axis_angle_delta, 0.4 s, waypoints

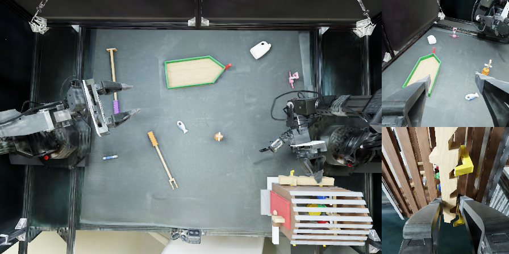R -99 -344 161, -98 -20 1, -1 -2 -100, 18. L 114 176 220, 31 -93 -21, -93 -34 12, 62. Camera -6 -1 870, 7 2 -100, 2 -100 -2

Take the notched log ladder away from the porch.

right position: -0.1 0.0 -0.3; rotation: 0.96 -0.28 -0.07 0.4; gripper: 3.8
left position: 0.0 0.0 0.0; rotation: -0.69 -0.54 -0.47 0.1
